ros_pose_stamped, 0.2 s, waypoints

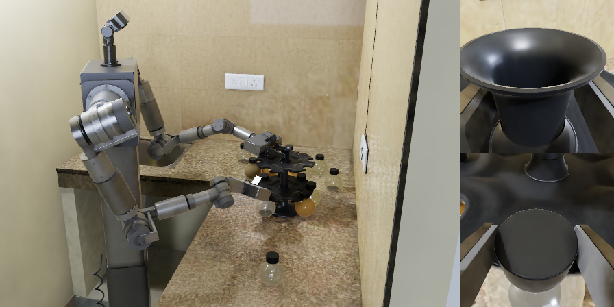R 557 -10 114, 68 58 -44, 64 -77 -2, 40. L 651 56 249, 64 -75 -16, -76 -65 -1, 38. Camera 178 -1766 933, 13 93 -34, 99 -14 0
right_pose: {position: {x: 0.5572, y: -0.0101, z: 0.1142}, orientation: {x: -0.799, y: -0.285, z: -0.496, w: 0.188}}
right_gripper: {position: 0.0404}
left_pose: {position: {x: 0.6514, y: 0.0557, z: 0.2492}, orientation: {x: 0.691, y: -0.323, z: 0.590, w: 0.266}}
left_gripper: {position: 0.0377}

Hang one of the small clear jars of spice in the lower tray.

right_pose: {position: {x: 0.5542, y: -0.0068, z: 0.1136}, orientation: {x: -0.799, y: -0.283, z: -0.497, w: 0.186}}
right_gripper: {position: 0.0363}
left_pose: {position: {x: 0.6514, y: 0.0556, z: 0.2492}, orientation: {x: 0.691, y: -0.323, z: 0.590, w: 0.266}}
left_gripper: {position: 0.0344}
